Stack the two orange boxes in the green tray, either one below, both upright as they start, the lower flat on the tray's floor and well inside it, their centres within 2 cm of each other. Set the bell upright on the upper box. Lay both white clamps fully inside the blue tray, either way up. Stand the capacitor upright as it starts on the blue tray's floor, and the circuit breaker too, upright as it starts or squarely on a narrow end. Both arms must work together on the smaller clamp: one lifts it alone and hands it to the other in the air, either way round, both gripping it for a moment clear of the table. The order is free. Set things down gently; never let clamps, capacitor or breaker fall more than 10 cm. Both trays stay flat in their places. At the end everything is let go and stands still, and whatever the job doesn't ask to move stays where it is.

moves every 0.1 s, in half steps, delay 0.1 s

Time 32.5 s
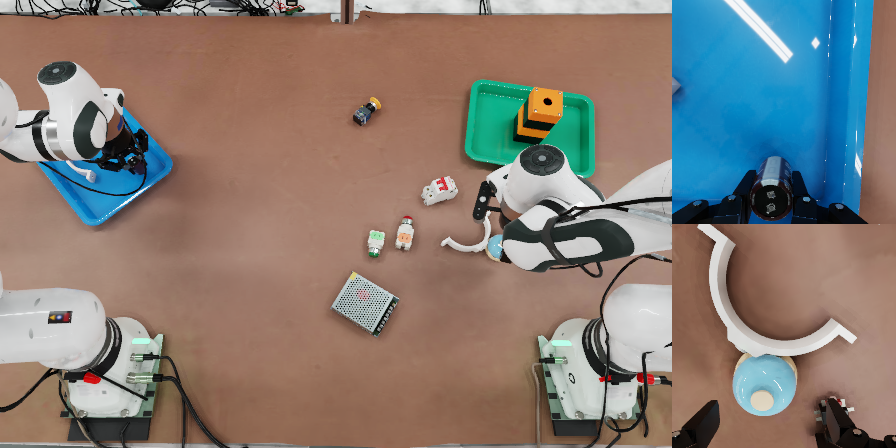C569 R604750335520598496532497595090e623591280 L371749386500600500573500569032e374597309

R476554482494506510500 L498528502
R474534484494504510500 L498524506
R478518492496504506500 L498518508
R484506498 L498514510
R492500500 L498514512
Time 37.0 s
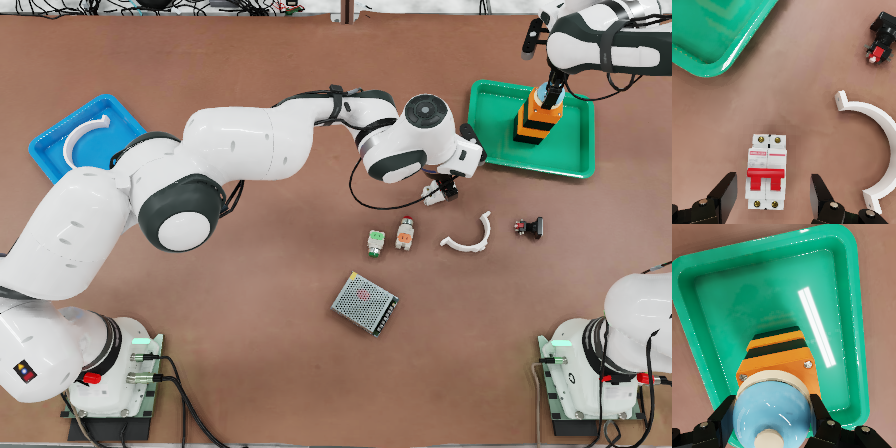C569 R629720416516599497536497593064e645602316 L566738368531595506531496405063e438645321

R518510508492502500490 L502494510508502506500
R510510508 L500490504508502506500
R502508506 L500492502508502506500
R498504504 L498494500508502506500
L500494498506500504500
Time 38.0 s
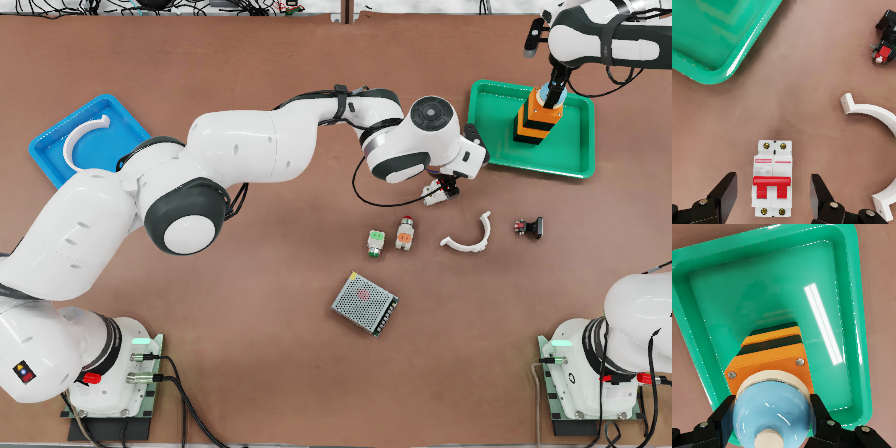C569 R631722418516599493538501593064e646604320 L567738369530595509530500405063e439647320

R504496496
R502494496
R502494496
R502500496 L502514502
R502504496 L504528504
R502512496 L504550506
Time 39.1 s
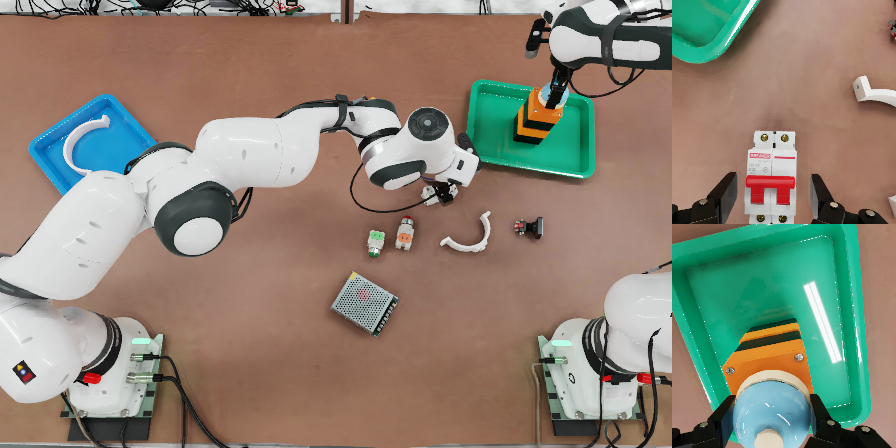C569 R632722418517598493537501593064e646604320 L565748369527596508531500405063e440652321

R494518500 L514502506
R494518500 L514498508
R494518500502500502525 L514500506
R494520500502500502525 L510502504
R494508502502500502525 L508504502
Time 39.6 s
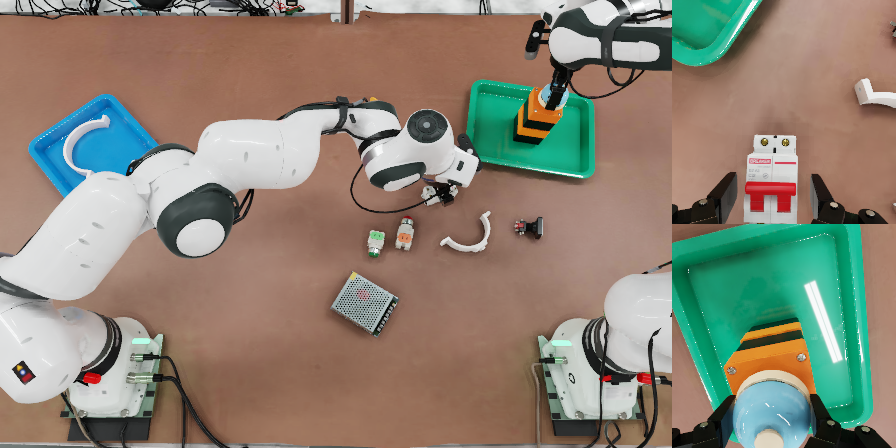C569 R632722417517598492537501593067e646604319 L566748369529595509531500405063e441653321

R494496504502502502520 L504506500
R496468504502502502507 L502504502498502500460
R496442504 L500502502498502500460
R494418502 L500500500498502500460
R494404498 L500500498498502502460
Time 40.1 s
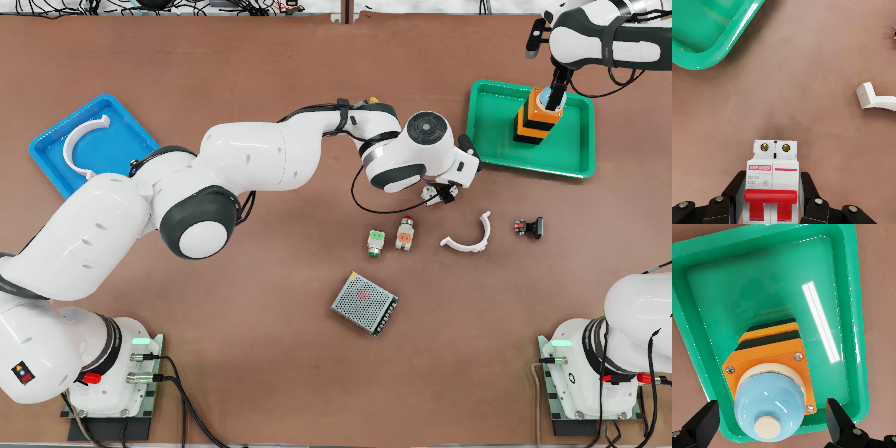C569 R632721418517598494537500593090e646604319 L567749370530595510531500405047e441655321

R480416478 L498500496498502502463
R470436462498498506500 L498500496498502502463
R448464422498496510460 L496490496498502502463
R432488386498494512460 L494480496
R420512350498492512460 L470452504
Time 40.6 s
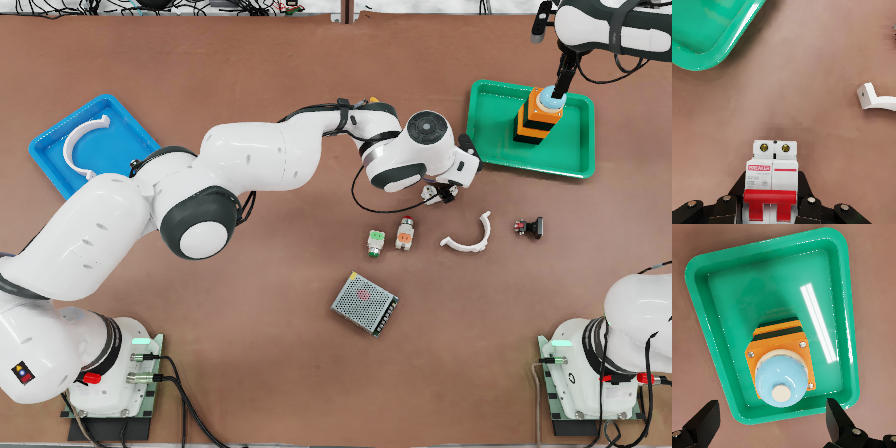C569 R628708415516599495536499593081e642599311 L567749370529595510530501405038e441654321

R418528332502490510467 L448426510
R419550322504490508483 L402400522498498500490
R423566320506490506491 L358384526
R425576322506492506500 L324396527498496502490
R423580326506492506500 L302418521498496504490
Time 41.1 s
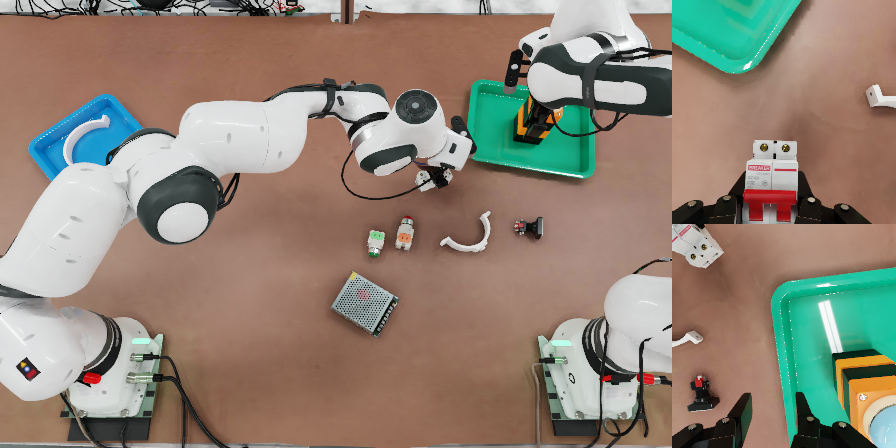C569 R609716387509599494528503596040e632592293 L559738377530595511532501405038e434643324

R424578332508490506500 L292450511496496504490
R422578336508490508500 L294476503496496502490
R424576340508490508500 L296490497496496502490
R424576342508490506500 L296496495496494500490
R430572356508490506500 L296492493498494500490
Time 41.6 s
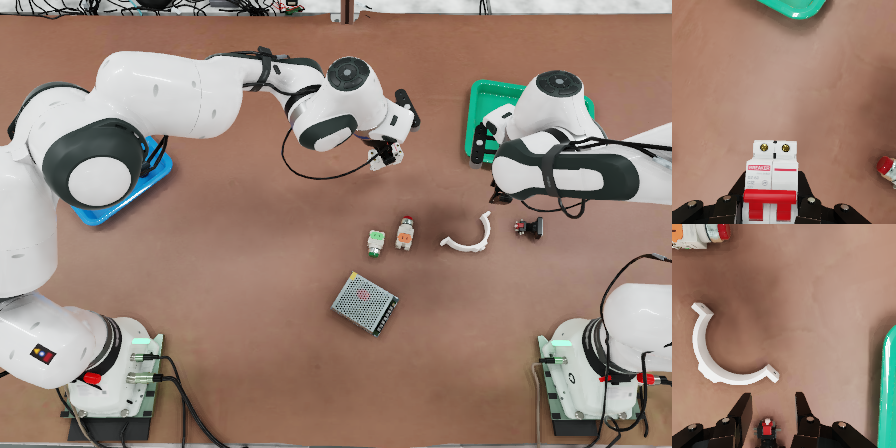C569 R591733355503600496521504598040e624591278 L528730385529595511534501406038e414621326

R434568366508492506500 L294488493498494500490
R454550400508498504500 L290486489500492500490
R466536428506502504500 L288484487500492500490
R480520462504504504500 L284486483502492502490
R488510484502506504500 L280488479502492502490
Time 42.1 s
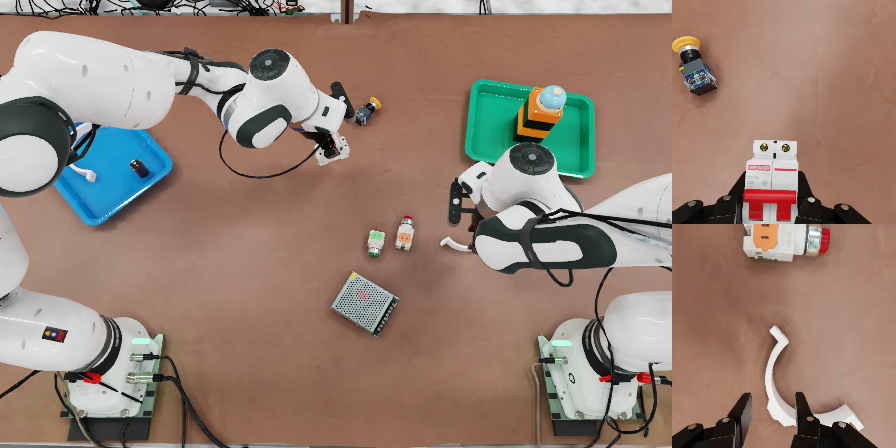C569 R580744333501600500513500599040e622591272 L495731390530595510536498407038e396608323

R492506494500506504500 L276488475504490502490
R492504494500506504500 L272490471504490504490
R492504494500506502500 L266494467506490506490
R492504494500506502500 L260496465506490508490
R494504494 L254500463508488510490
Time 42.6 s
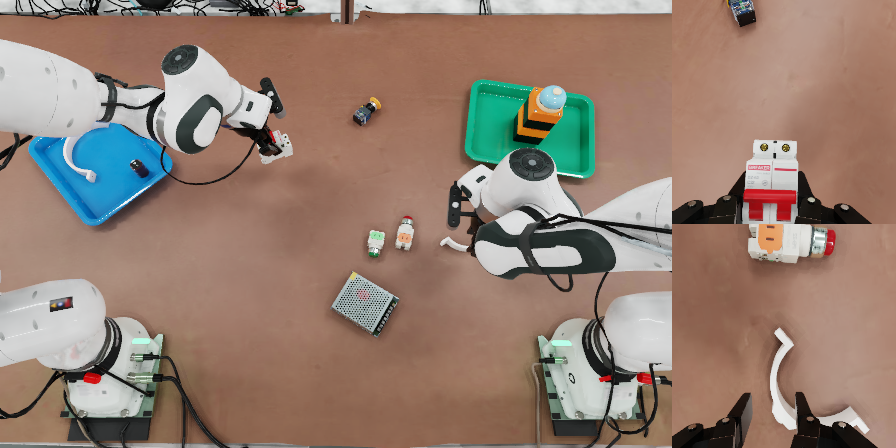C569 R580744333501600500514500599040e622591272 L460729389534594508538495407038e382598311

R496504496 L246506459508488514490
R500504498 L240508453506488518490
L240504449504488520490
L242498449504486516490
L244494447502486514490
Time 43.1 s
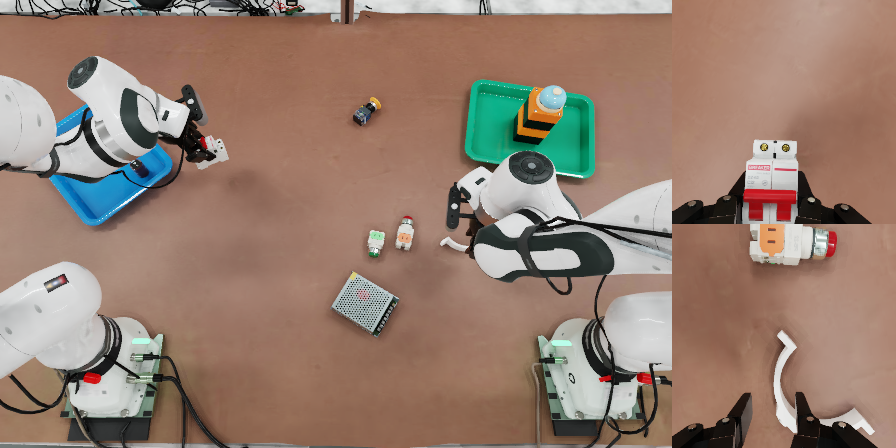C569 R579745332500600501515499599040e622591272 L419729386533594511540497408038e384591293

L244496441502486510490
L250496437500486508490
L262500435500486506490
L272506433498488506490
L316526437498490506490
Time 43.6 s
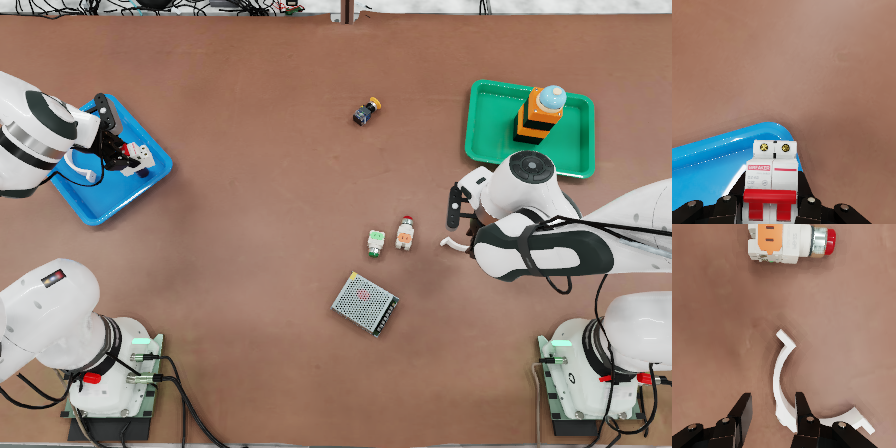C569 R579745332500600500516500599040e621591272 L378729382530594515544500410038e383590287

L358548442496492504490
L420574454496494502490
L458592468496496502490
L480584476
L486568480
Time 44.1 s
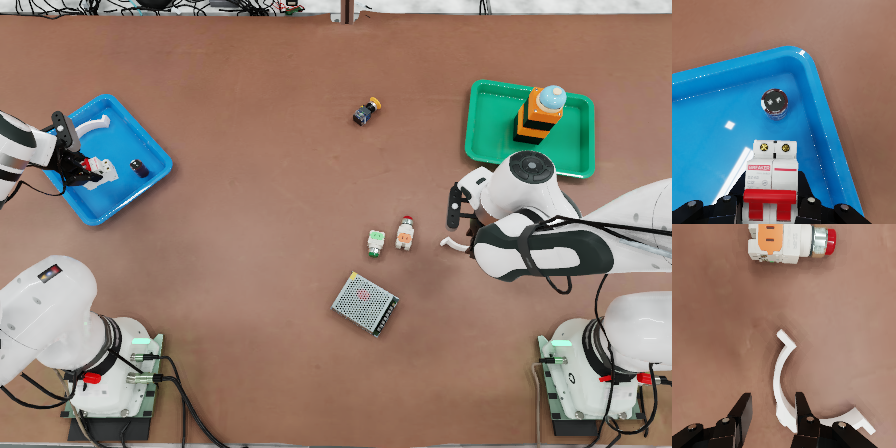C569 R579745332500600500516500599040e621591272 L353737375528595515546501411038e373591292

L488540484
L488518486498494504490
L486504486500494504490
L484500482500494506490
L486500480500494506490
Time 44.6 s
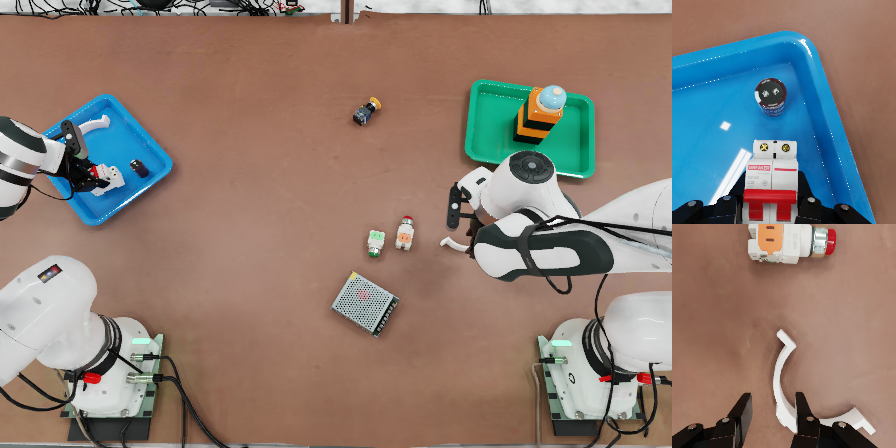C569 R579745332500600500516500599040e621591272 L354744376530594514546499411038e366593298

L486500478498494506490
L488500478498496504490
L492500478498496504490
L494498482
L498494488
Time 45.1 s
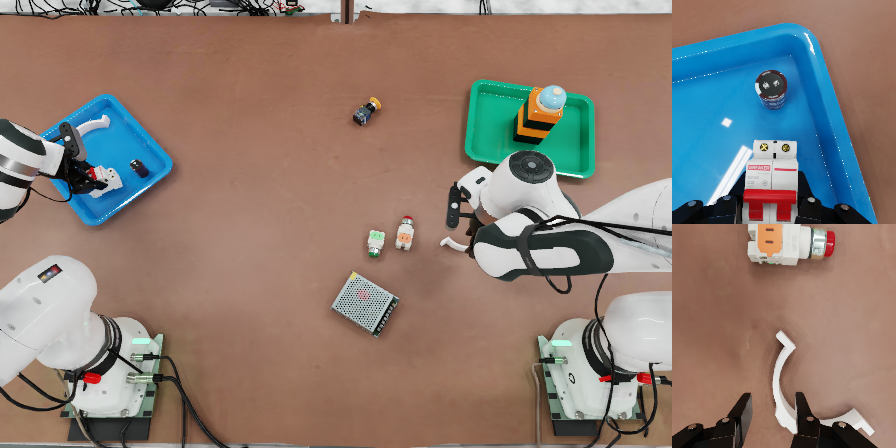C569 R579745332500600500516500599040e621591272 L352745374528595515547500412038e366593298

L500492494
L500492498
L502494502
L504498502
L506502502
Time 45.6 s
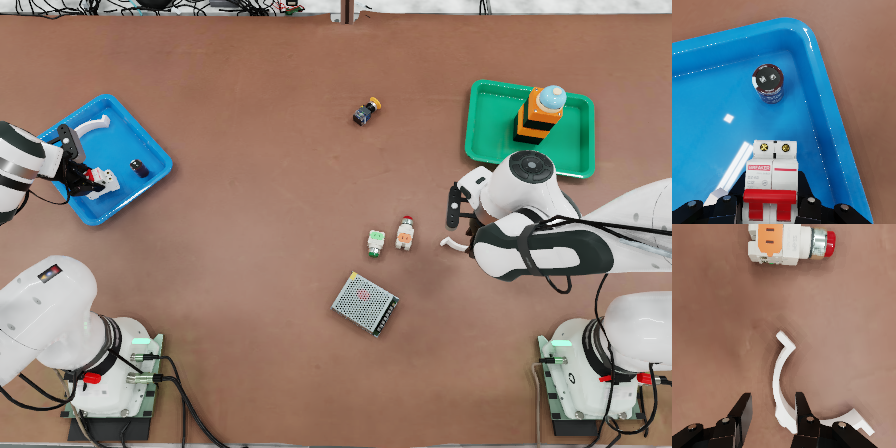C569 R579745332500600500516500599040e621591272 L351744373526595515547501412038e367592297

L504502502
hold
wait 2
R498514500 L502508502
R494530502500502500500 L502514502
R492550502 L502522504
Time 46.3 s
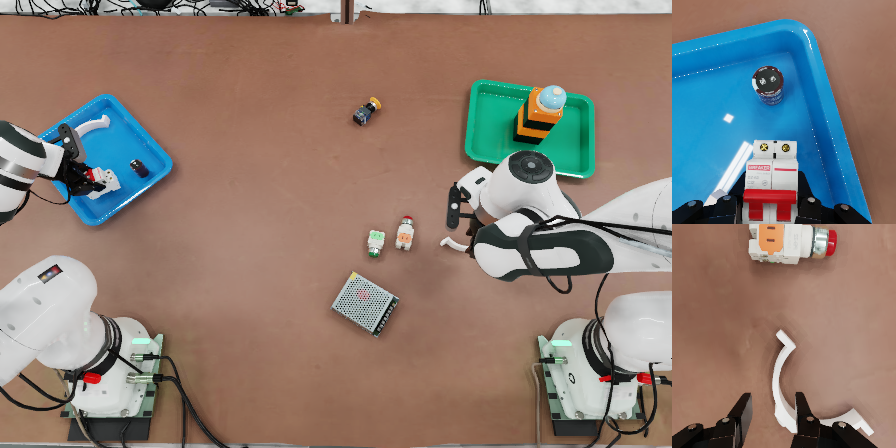C569 R579745332501600501514499599040e622591274 L352744373526595515548500412038e367592297

R488568498498506504500 L502530504
R486564490494508506500 L500532506
R484556484492508510500e538522638 L498530508
R482538484492508510500 L496524510
R486520490494506508500 L496518512
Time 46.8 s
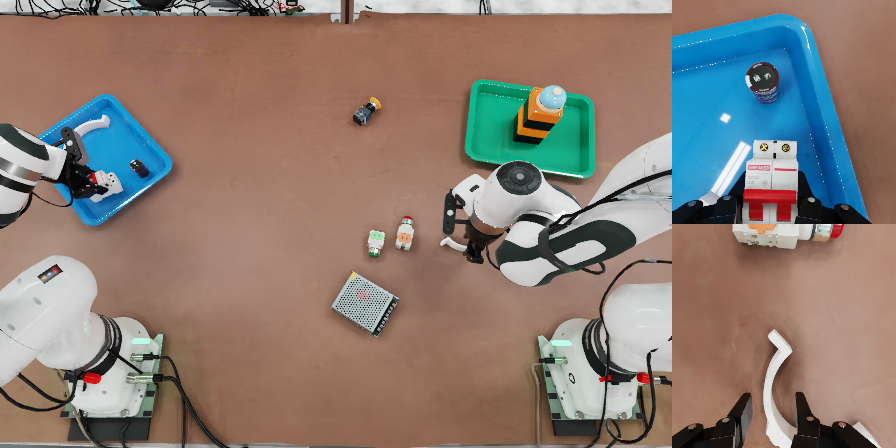C569 R580754333502600501514498599040e625593293 L352746372527595514548499412038e366593298

R486506492 L496514512
R490498494 L496512514
R494496496 L496512512504502500531
R494496496 L498510512502502498531
R498498496 L498498508502502498531
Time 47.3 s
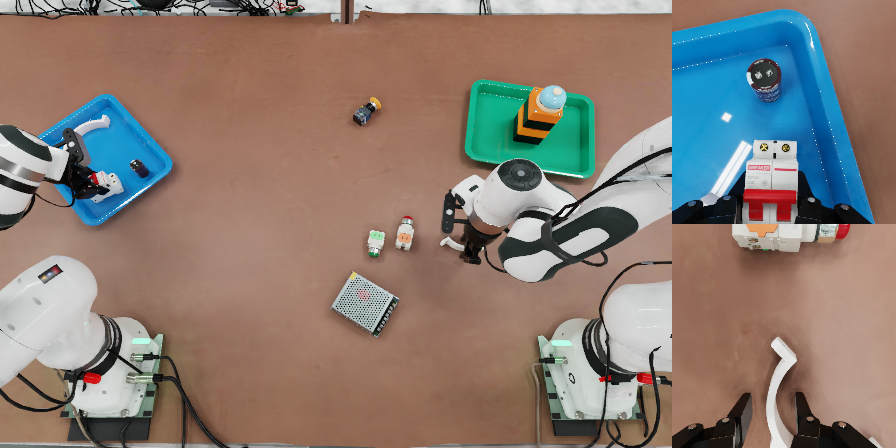C569 R579757332499600498516502599040e627595300 L352748373527595514548500412042e364594299

L498484504500500500524
R506498502504502498460 L500456498500500500511
R510498502504502498460 L502430494
R510498502502500498461 L508398488
R508498502502500498477 L510374484496498498500
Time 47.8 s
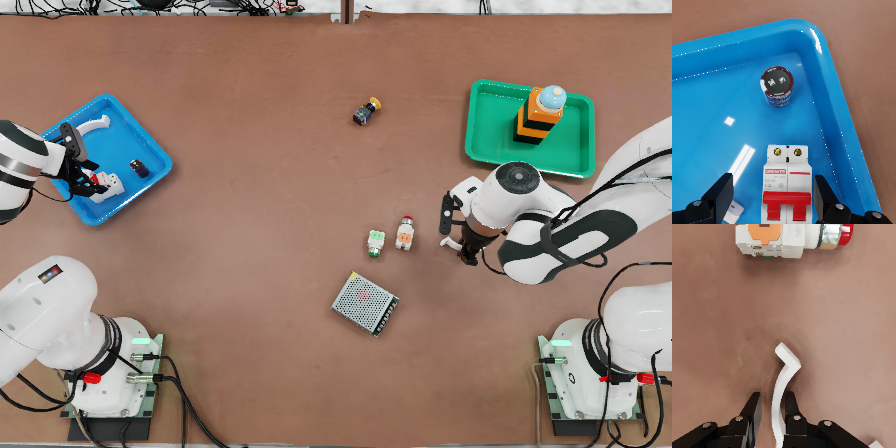C569 R577757332499600499517501599024e627595300 L351746376527595516548501412069e364594300

R508498500502500498491 L536362480490486492500
R508500500502500498491 L560360478486476486500
R506490500502500498491 L602366478476462474476
R502480500 L634370482470452464476
R486452510 L656376488464444456477
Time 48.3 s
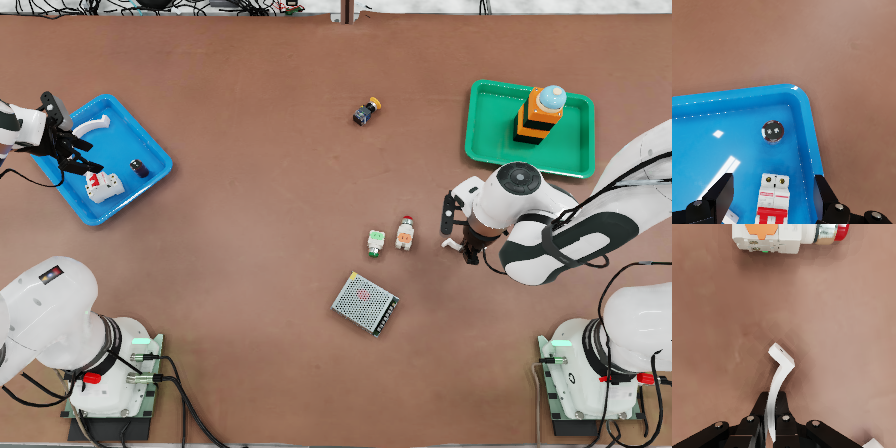C569 R578756332500600500517500599009e627594299 L359724378536592515555493417069e380589285

R478428522 L664382492458442452492
R454402546502498502491e458484354 L666406492452442450500
R424382568502500508491 L664426494448442450500
R388370580500508528491 L664458494444444450500
R366370580494516546491 L664480494440448450500
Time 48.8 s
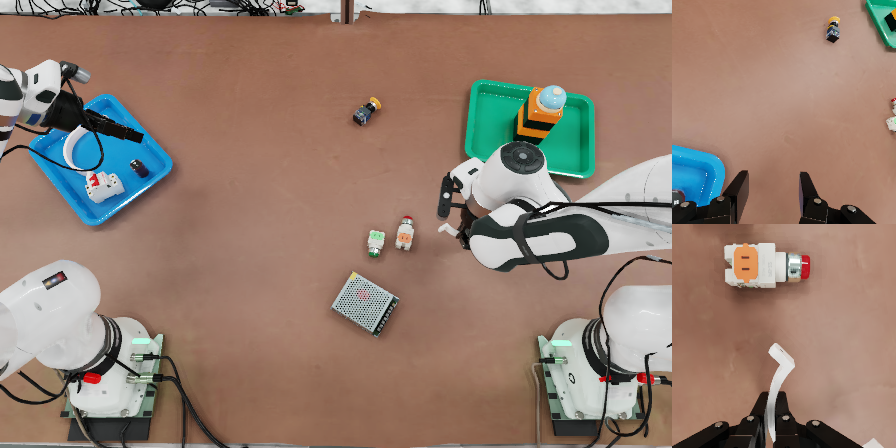C569 R574745337498600501520499598009e621591280 L392702380560579512571454446045e390590274

R360376580486522566491 L664496494436452450500
R360382580480524578491 L664506496432456450500
R360384582476524586491 L664510498428460450500
R356386584472524588491 L666508502426464448500
R352386586470524590491 L666506508422468448500
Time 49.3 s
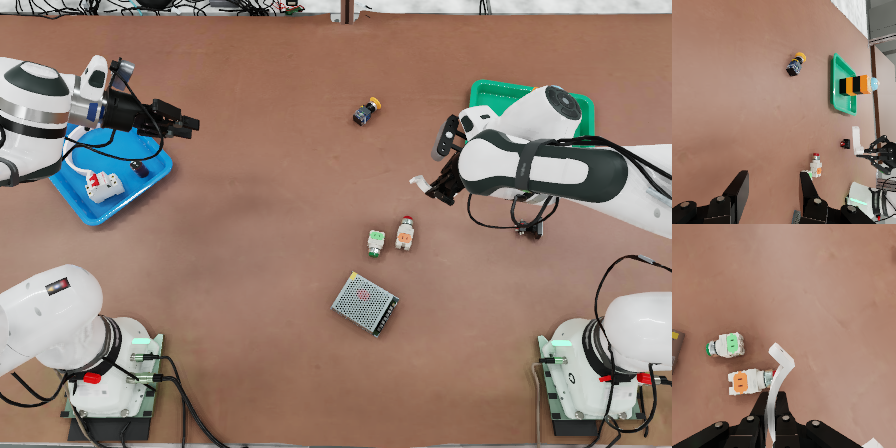C569 R550718355458591505535512593009e623591273 L428699382582556509557418495045e387590280

R346388592466522592491 L666506512422472450500
R346392598464518594491 L666506516420478450500
R348392606462516594491 L666508518418480452500
R350396616460514594491 L668508520418484452500
R354396626458514596491 L668508522416488452500
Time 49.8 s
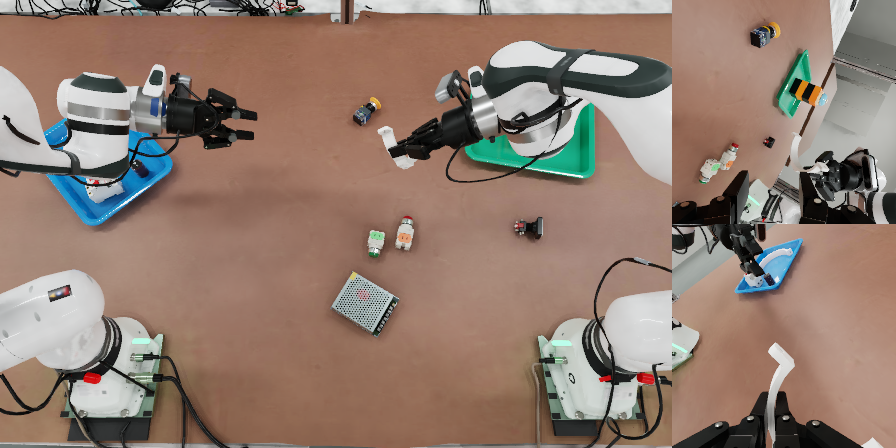C569 R526695368418557501533546582009e626592285 L460698384596529504524413544045e380593298

R366414628460512592491 L658506520422494456500
R378432628462510588491 L648504522426496458500
R406460612470508572491 L612504520442498468500
R428480600478508558491 L582502518456500476500
R454488578486508540491 L546496512472502486500
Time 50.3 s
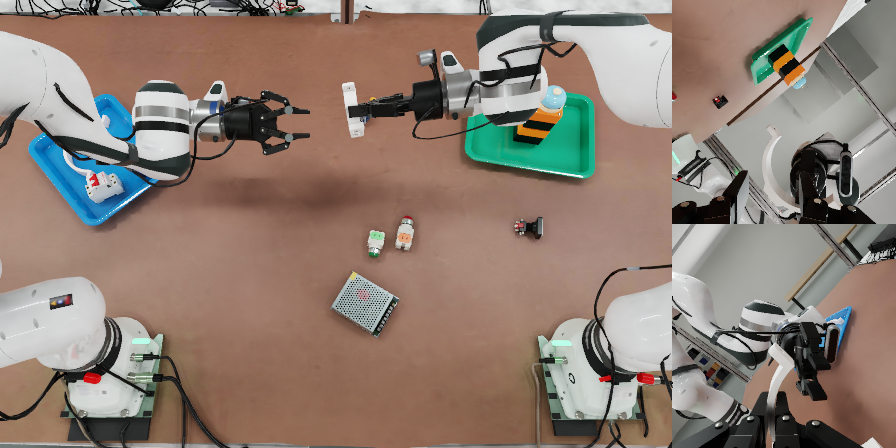C569 R507681380402518497510572569009e627598308 L486699386600506502502435576045e376604321

R470486560492508528491e500546568 L522490508484502494500
R480482546496506520491 L508486502490502498500
R486480538498506516491 L504484496492502500500
R490482536498506514491 L504486492494502502500
R494488536498508514491 L502486490494502502500
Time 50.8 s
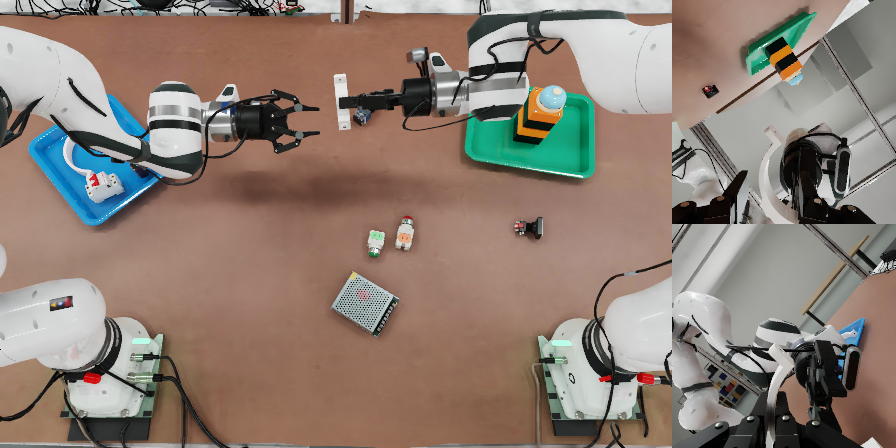C569 R502681386400506496502576565009e627605319 L492700388600499502498442582045e375609328

R496494532498506512491 L502488492
R496502524498504508491 L496490494
R496506516498502506491 L494494498
R496504508 L492496498
L494500494
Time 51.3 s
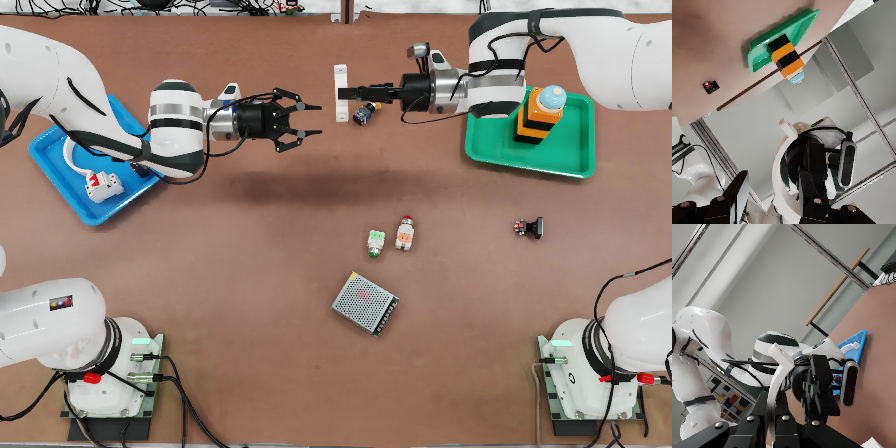C569 R501680390400500499500577564009e627606322 L493698388600500501499444583045e375609327

L496502492
R500494496 L496504490
R500494494 L498504492
R502496494 L498502496
R502498494
